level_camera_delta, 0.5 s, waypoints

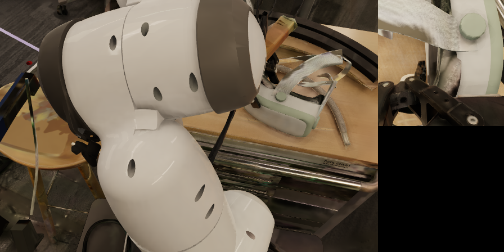R 193 734 540, 47 81 -33, -59 2 -80, 87. Camera 794, 0 85 52, 100 0 0

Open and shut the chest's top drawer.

R497512498501501505501
